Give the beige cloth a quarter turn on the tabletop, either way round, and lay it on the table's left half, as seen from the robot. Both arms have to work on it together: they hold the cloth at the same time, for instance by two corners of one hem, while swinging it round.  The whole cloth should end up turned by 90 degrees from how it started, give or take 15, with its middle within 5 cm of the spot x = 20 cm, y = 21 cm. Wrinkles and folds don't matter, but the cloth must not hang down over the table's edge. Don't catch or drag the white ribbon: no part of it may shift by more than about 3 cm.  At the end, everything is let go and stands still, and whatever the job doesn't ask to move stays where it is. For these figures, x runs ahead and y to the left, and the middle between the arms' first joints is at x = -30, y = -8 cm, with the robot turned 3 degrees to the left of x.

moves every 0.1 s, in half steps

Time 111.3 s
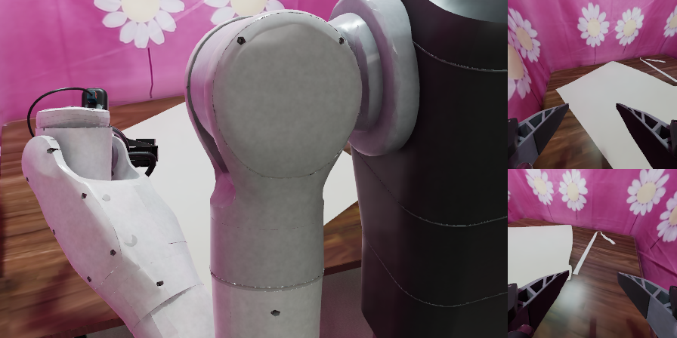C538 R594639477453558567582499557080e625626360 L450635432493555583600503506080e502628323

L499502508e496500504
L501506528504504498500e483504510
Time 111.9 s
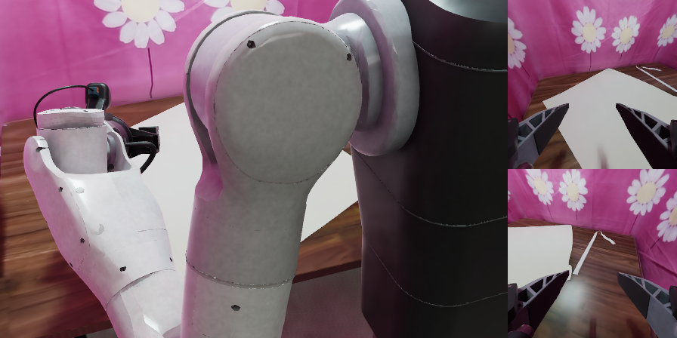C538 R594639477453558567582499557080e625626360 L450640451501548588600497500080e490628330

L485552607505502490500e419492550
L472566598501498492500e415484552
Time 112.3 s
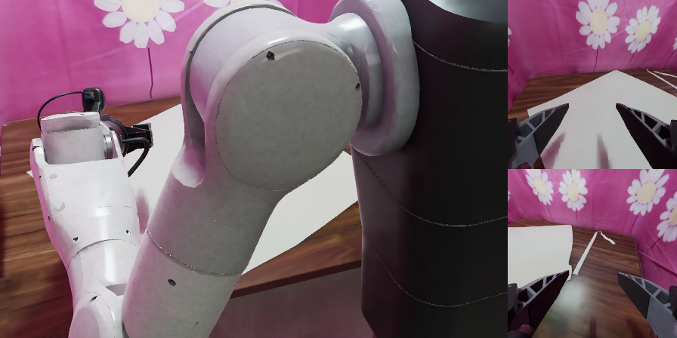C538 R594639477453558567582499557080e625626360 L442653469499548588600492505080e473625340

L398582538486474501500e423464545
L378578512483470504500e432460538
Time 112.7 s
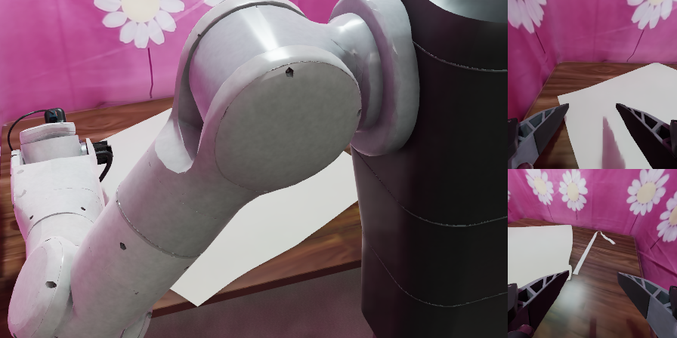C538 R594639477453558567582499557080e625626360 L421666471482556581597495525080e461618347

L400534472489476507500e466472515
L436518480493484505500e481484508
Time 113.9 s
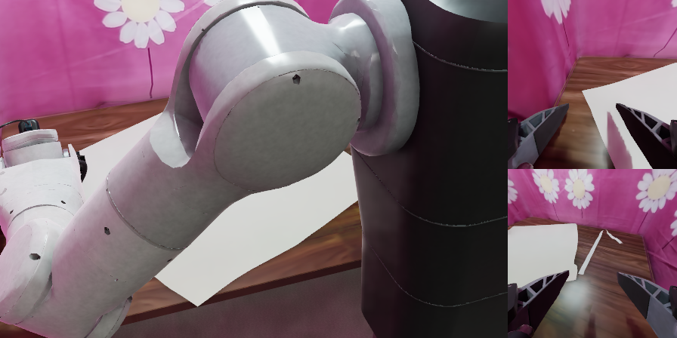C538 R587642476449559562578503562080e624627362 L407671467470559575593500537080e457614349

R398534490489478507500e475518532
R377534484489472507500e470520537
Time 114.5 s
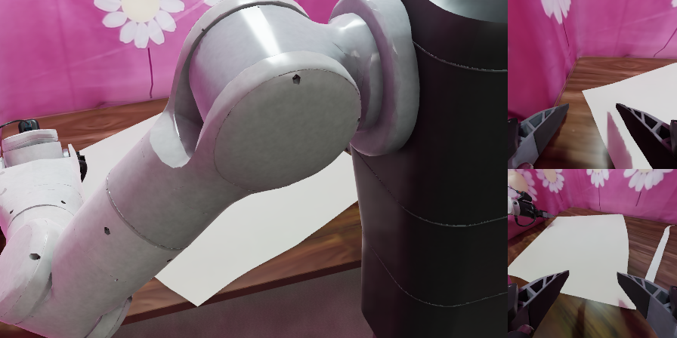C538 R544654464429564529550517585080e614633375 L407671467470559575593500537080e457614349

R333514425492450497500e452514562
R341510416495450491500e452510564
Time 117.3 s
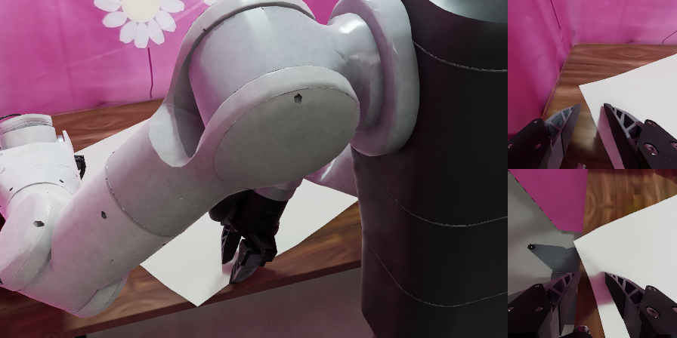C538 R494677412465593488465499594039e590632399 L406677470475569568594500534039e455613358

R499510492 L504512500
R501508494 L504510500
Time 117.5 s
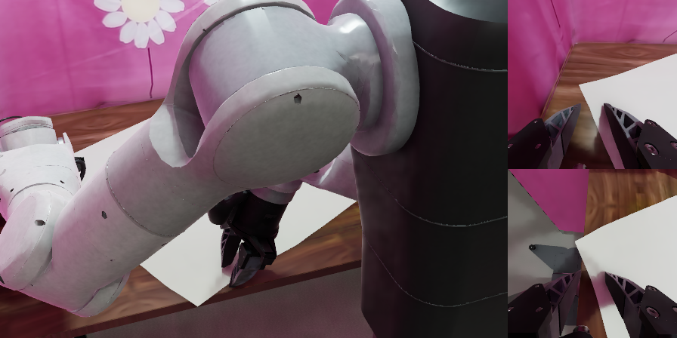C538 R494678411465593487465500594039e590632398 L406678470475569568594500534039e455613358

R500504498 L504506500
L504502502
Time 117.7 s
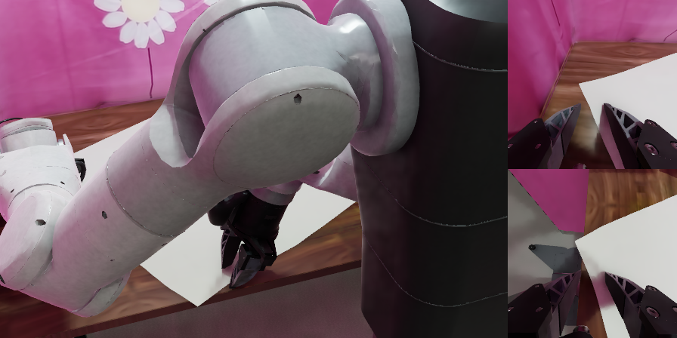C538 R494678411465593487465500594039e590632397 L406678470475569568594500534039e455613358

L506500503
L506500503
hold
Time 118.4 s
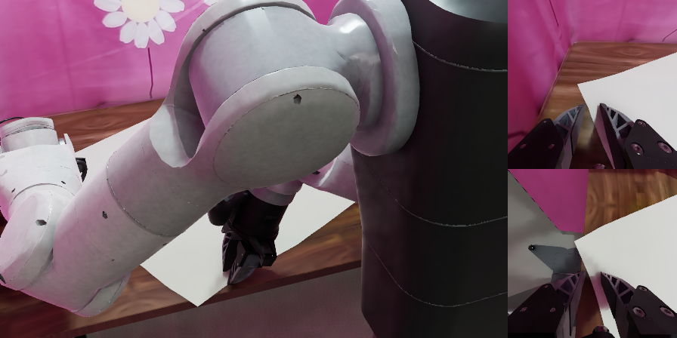C538 R494678411464592487465500594018e590632397 L407678470476569568594500534019e455613358

R500500498500500500475 L500500500500500500475
R502500500500500500490 L500502500500500500487
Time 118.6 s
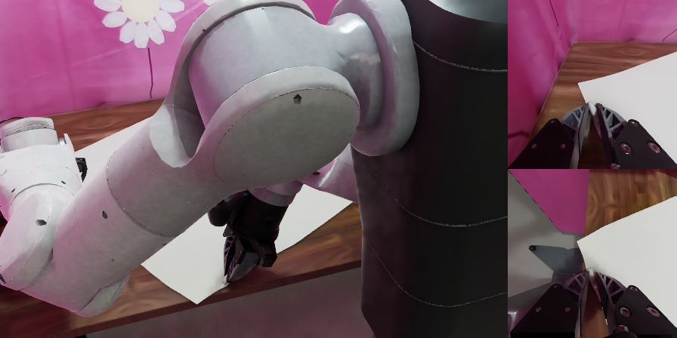C538 R494678411464592487466500594010e590632397 L407678470476569568594500534013e455613358

R502500502500500500490 L500502500500500500487
R500500502500500500490 L500500500500500500487
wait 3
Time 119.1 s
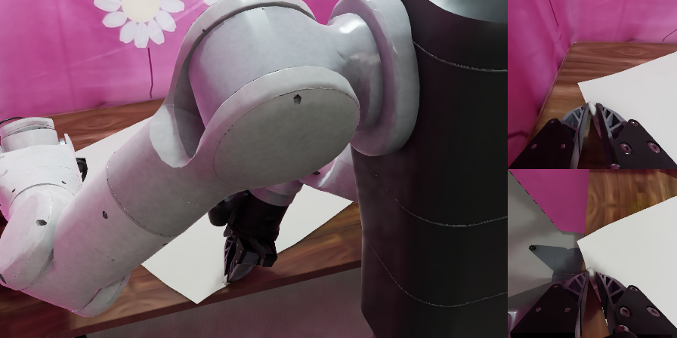C538 R494678411464592487465500594010e590632397 L407678470476569568594500534013e456613358

hold
hold
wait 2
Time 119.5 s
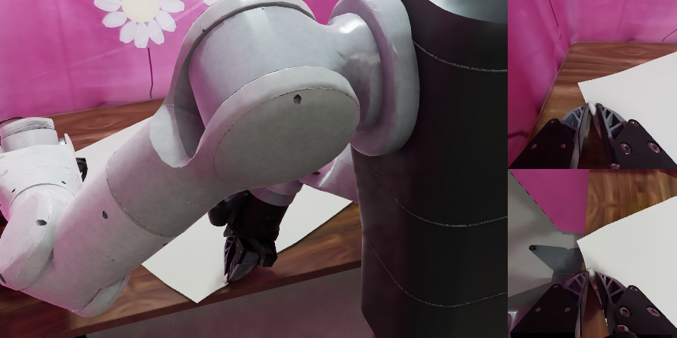C538 R494678411464592487465500594010e590632397 L407678470476569568594500534013e456613358

R507494493500492500490 L493494471500492500490
R514488485500486500490 L488488443500486500490
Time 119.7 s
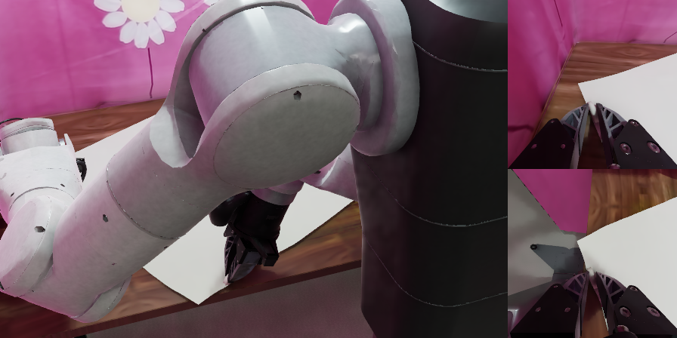C538 R495678410464592486464500593010e590632397 L406677468474569568593499536013e456613356

R518486484502484500490 L483488426500484502490
R523492488502482500490 L489492425500482502490
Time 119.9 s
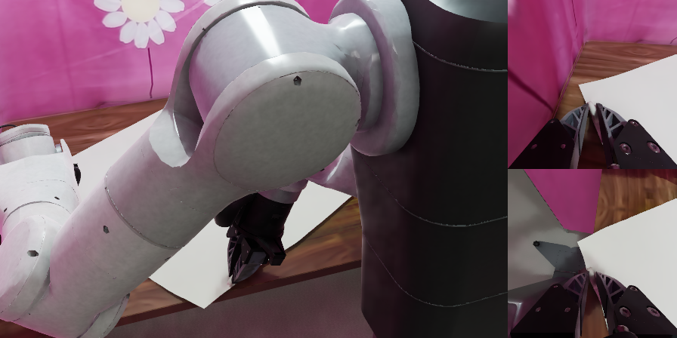C538 R497676408465592483457500590010e592632399 L404676459469569566590500543013e456614348

R529496493500480500490 L495498423498482500490
R531498495500482500490 L499498424498482500490
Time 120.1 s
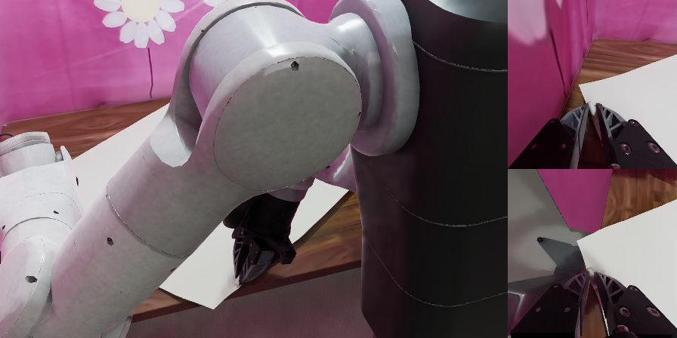C538 R499675407466592481450500587010e594632400 L404675452464569563587500549013e458615341

R538500502502480500490 L505498426500480500490
R546502506502478498490e542488542 L515502427500478500490
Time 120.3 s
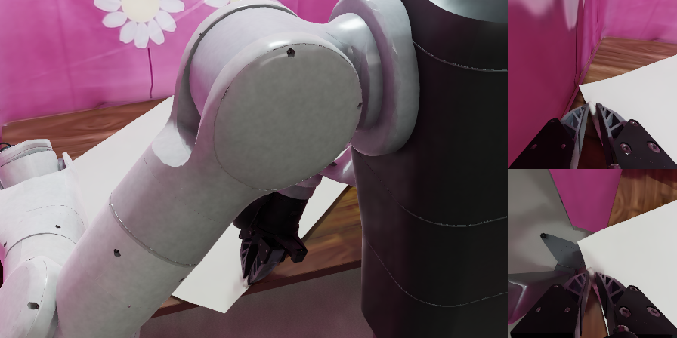C538 R503675407467592478444500583010e597632403 L404675444459569560583500556013e461615336

R549504513500480498490e545484553 L521504428500480498490
R554504527504478498490 L527502430500480498490
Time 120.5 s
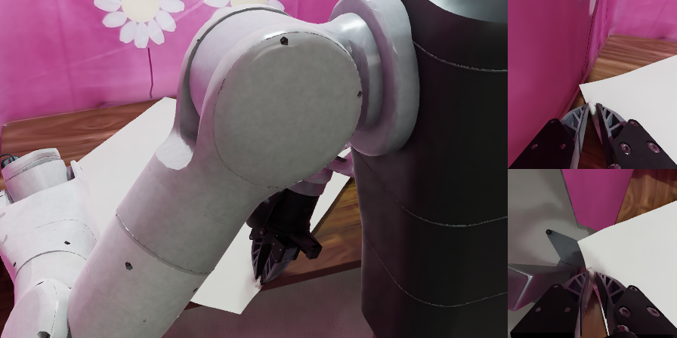C538 R507675408470592475437500578010e602630407 L406675437455569557578500562013e465617330

R557504534504478498491 L533502431500476500490
R555504532502478498491 L537502435500478500490
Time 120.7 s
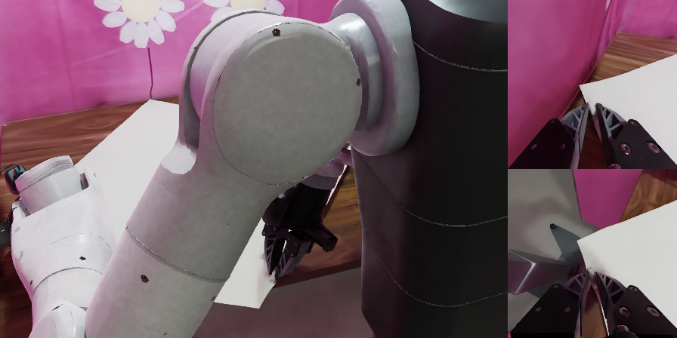C538 R513675410472592473430500572010e606629410 L409675430450569553573500569012e470618325

R553504537502478498491e545468557 L539502435500480498490
R548502545502478500491e542460566 L539502435500478498490
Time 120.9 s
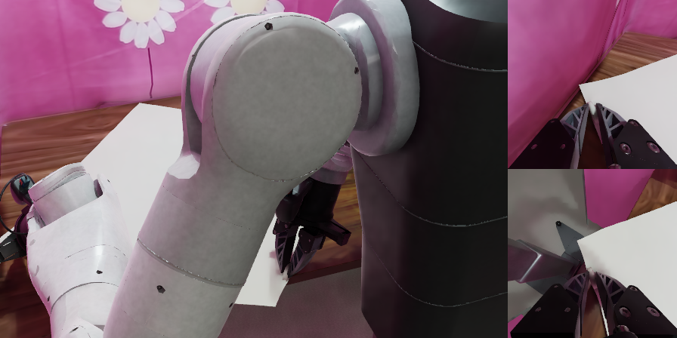C538 R517675412474592470424500565010e609626415 L412675424446569549567500574012e476619321

R550502559504478498491 L540502438500478498490
R544502561504478498491 L544502440500480500490
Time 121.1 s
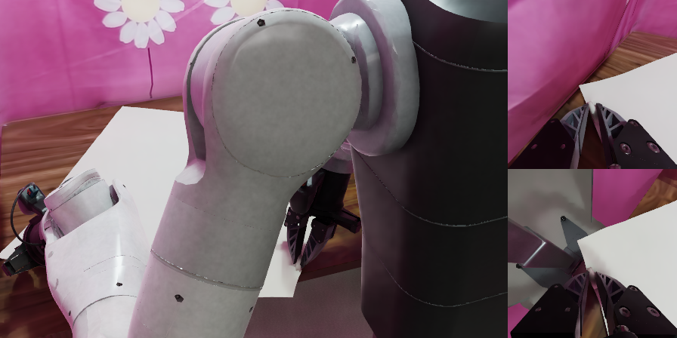C538 R522675417477592468419500558010e612623420 L416675418442569544561500579013e482620318

R540502562504478498491 L548504440500480500490
R536502564504478498491e519454556 L550506443498480498490
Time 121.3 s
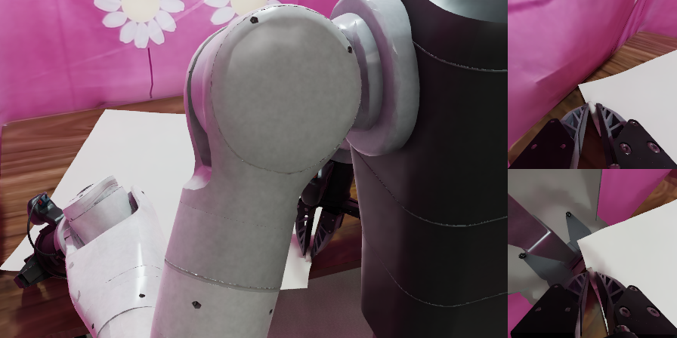C538 R525676421480592466413500550010e614620423 L420675412439568540555500584013e488621315

R531502569502478498491e514446564 L553504447498478498490
R531500590506478499491 L559504452500478498490
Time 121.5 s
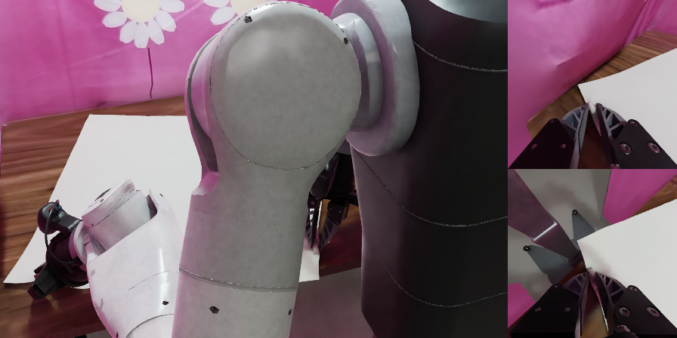C538 R529676428483592464409500542010e615615429 L425675407436568535547500588013e494621313

R526498583506480501491 L559506456500480498490
R519498576502482500491 L560506460498480498490
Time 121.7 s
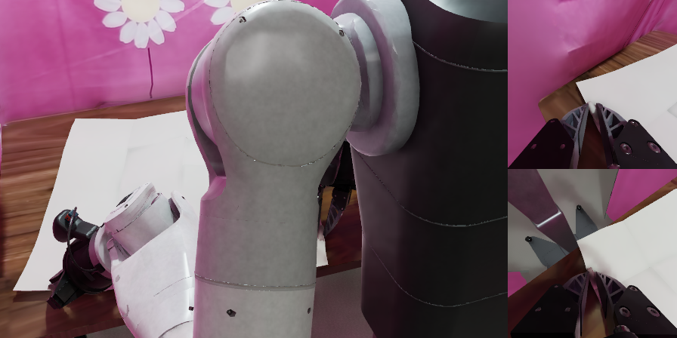C538 R531676435486592464406499534010e614613432 L431675403434568530541500591013e500621311

R516498580502482498491e483452549 L560504464498478498490
R510498581502482498491e479444552 L557502467500478498490
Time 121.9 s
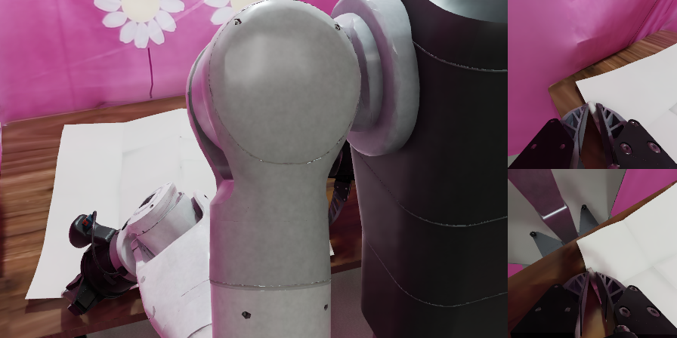C538 R532676441489592462403499526010e612609436 L437675399432569525533500594013e506621311

R509494593506482499491 L557504475500478498490
R501494591504484498491 L558504480498478500490
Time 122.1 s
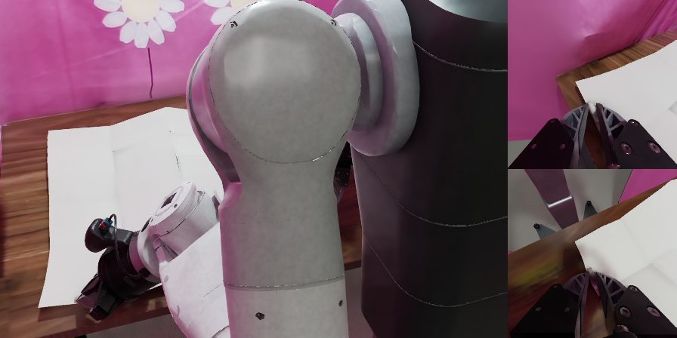C538 R533676448491592462402499520010e610605439 L441675397430569520528499596013e510621311

R497498574502486498490 L552504485498480500490
R493500572502486500490e453456532 L551506493498476498490
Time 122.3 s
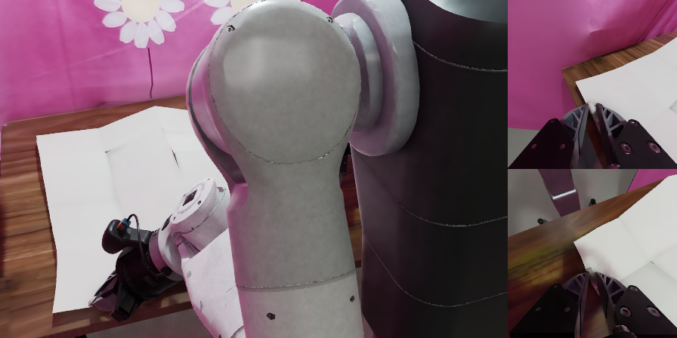C538 R533677456494592461401499512011e604602442 L447675396428568513518500598013e516622314

R491500567502488500490e451452531 L547506497498474498490
R491494569506492499490 L540508502500478498490
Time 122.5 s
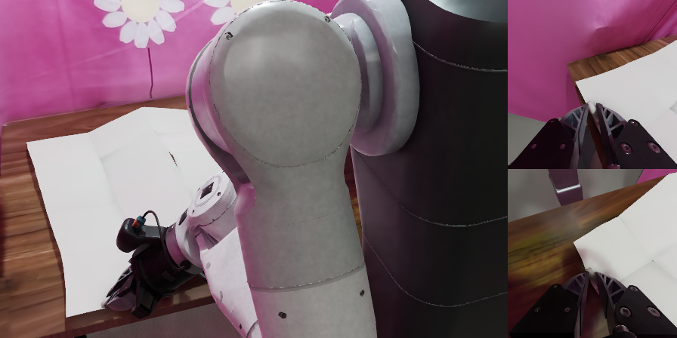C538 R533677461496592461400499508011e601599445 L451675396428569508511500599013e519623317

R489496553504494500490 L530506501500482498490e557504538
R490500537500494500490 L524506500498486498490e557502538
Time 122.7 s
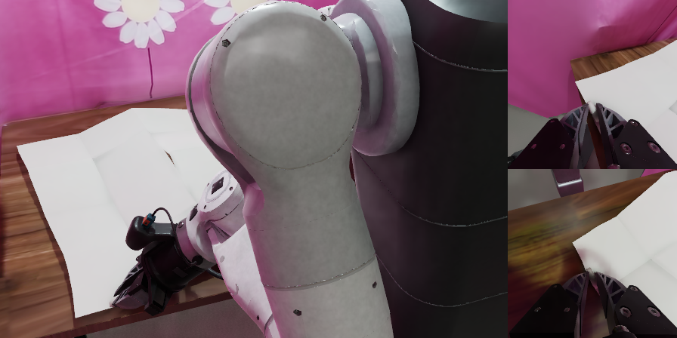C538 R532677466497593462400499505011e596597446 L453675396427569504505499600013e524624321

R493500531e463468512 L520506498498488498490
R494498518e481472512 L511504495498492500490e505504511
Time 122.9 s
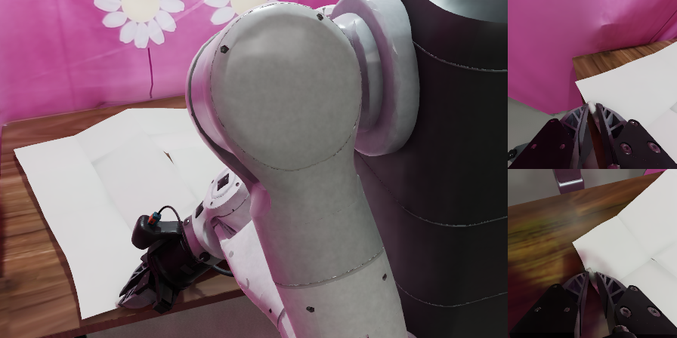C538 R531677468498592461400499503011e592594446 L456675397428569501500499600013e528624324

R498492524504498498490 L510504497498494500490
R498496516e490490503 L506504497e494504503
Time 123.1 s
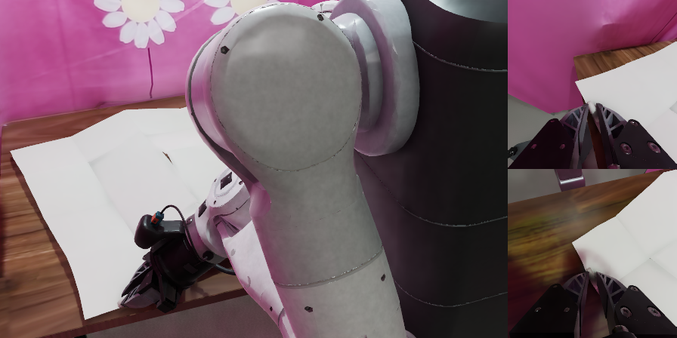C538 R531677470498592462400499502011e591593447 L456676397428569499498499600013e528624324

R499500514 L506504497498496500490
R499500512e492490503 L504504496e496502504
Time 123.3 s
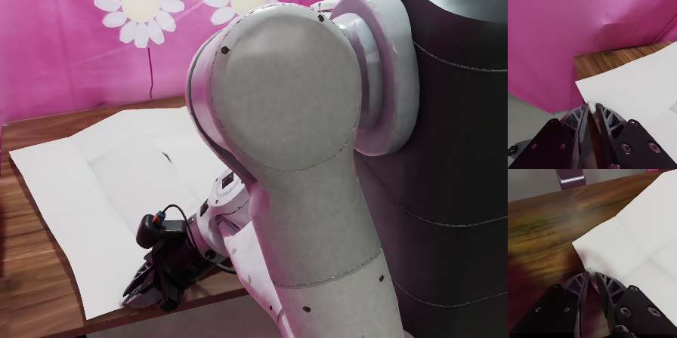C538 R531677471499592462400499502011e589592447 L457676397428569499497499600013e527624325

R497500512 L506504497498496500490e499502506
R499498514502500500490 L506504497
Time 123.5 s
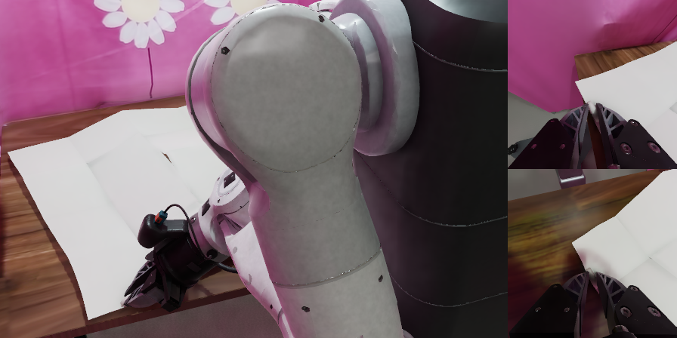C538 R530677472499592462400499501011e588591447 L457676397427569498496499600013e527625325

R499500514 L506502497498494500490
R499500510e489484505 L507502495e492504503
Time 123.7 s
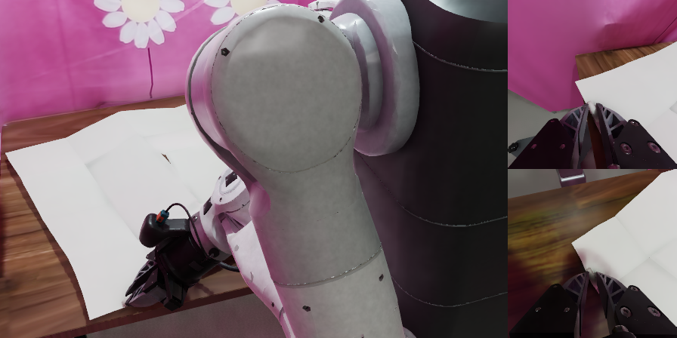C538 R530677472498592462400499501011e587590447 L458676397428569497494499600013e527625326

R499500510500500498490e485480505 L506504497
R500496516 L504504496498498500490
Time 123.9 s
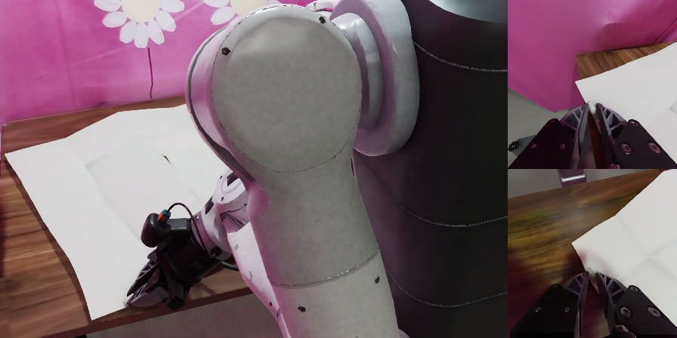C538 R530677473499592462400499500011e586589448 L458676397427569496494499600013e527625326

R496498516 L506504497498496500490
R499500510 L504502496
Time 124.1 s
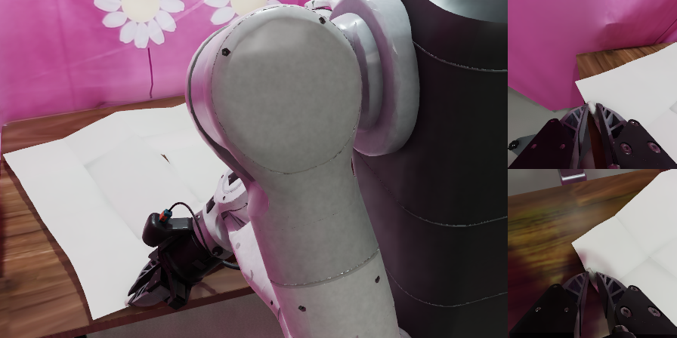C538 R530677474499592462400499500011e584588448 L459676397427569496493499600013e527625326

R502500504e498490504 L504504496
L503504494
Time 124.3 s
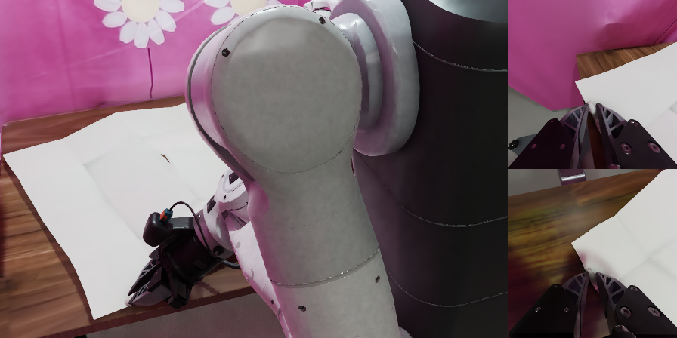C538 R530677474499592462400499500011e584588448 L459676397427569496493499600013e527625326

R501498506 L503504494
R501498506 L503502494
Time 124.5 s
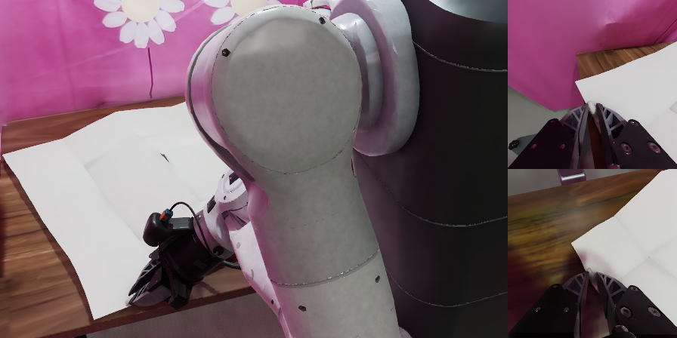C538 R529676474499592462400499500011e584587448 L459676397427569495493499600013e527625326

R504502502 L503502494
R504502502 L501502494
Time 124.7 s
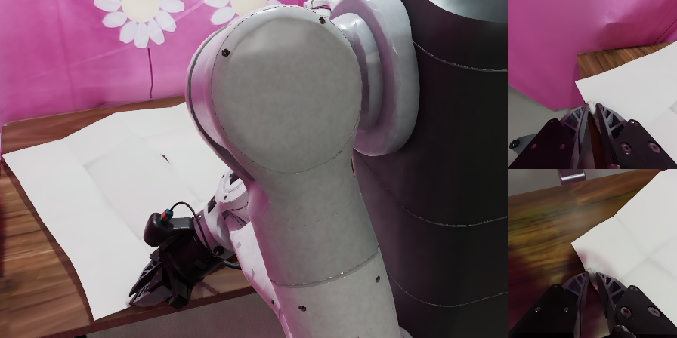C538 R530677474499593462400500500011e584587448 L459676397428569495492499600013e527625326

L500502496
hold
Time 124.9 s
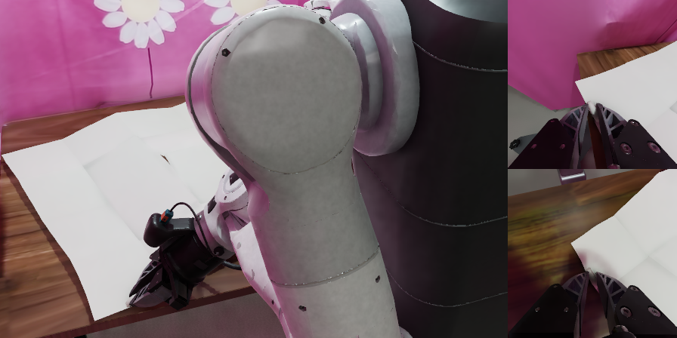C538 R530677475499593462400500500011e584587448 L459676397428569495492499600013e527625326

hold
hold
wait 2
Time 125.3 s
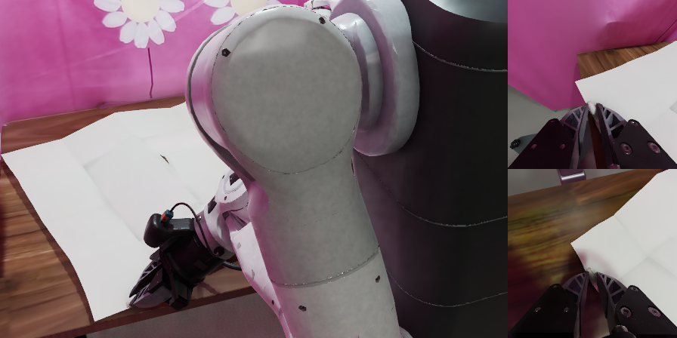C538 R530677475499593462400500501011e584587448 L459676397428569495492500600013e527625326

hold
hold
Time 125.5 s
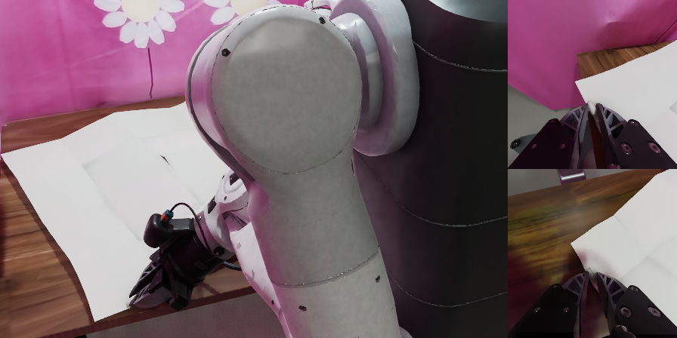C538 R530677475499593462400500501011e584587448 L459676397428569495492500600013e527625326

hold
hold
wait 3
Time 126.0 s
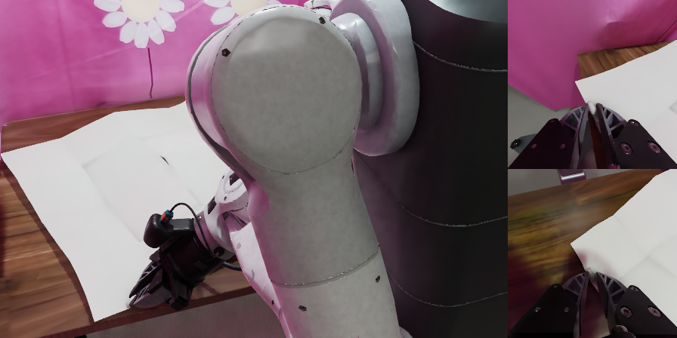C538 R530677475499593462400500501011e584587448 L459676397428569495492500600013e527625326

R498500498500498500516 L500500500500500500514
R498500498500498500516 L500500500500500500514
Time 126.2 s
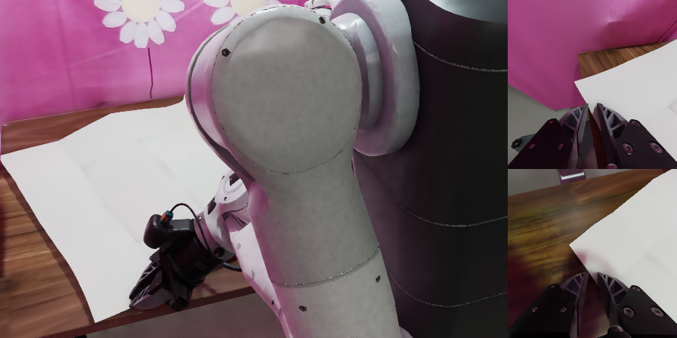C538 R530676475499593462400499501019e584587448 L459676396428569494492500600020e527625326

R498500498500498500512 L500500502500500500511
R498502496 L499498506
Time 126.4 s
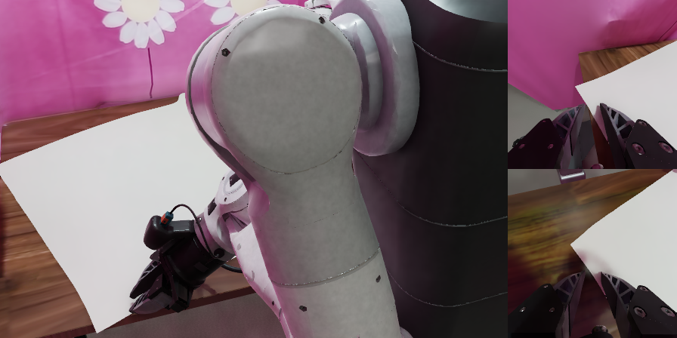C538 R530676475499593462400499501026e584587448 L459677396428569494492501600026e527625326

R498502496 L499498506
R498502496 L500498504
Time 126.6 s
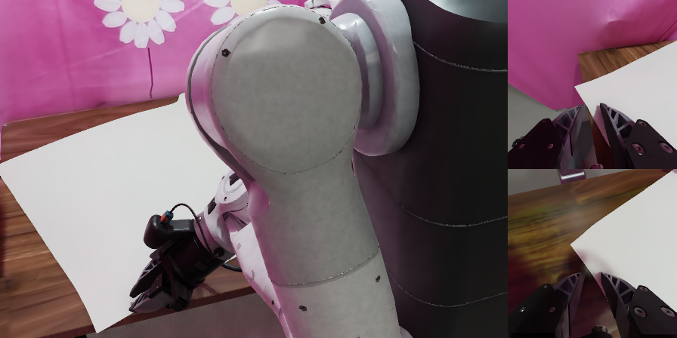C538 R530676475499593462400499501026e584587448 L459676396428569494492501600026e527625326

hold
R499454506500516500540 L500452502502516500540
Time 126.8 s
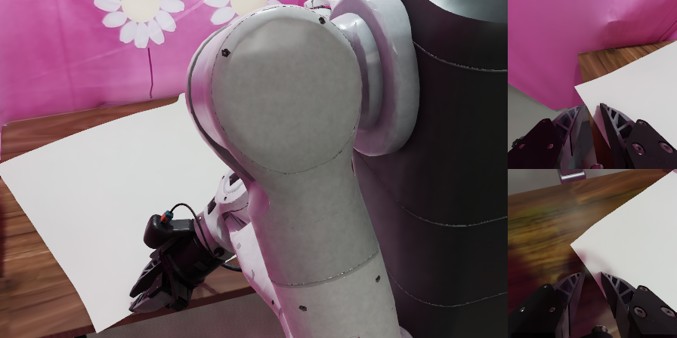C538 R529675474499593462400500503033e585586448 L459675397428569495494501600033e527625325

R501406514500532500540 L500404504500532500540
R504426522502522502539 L498430500502522500539e515478467
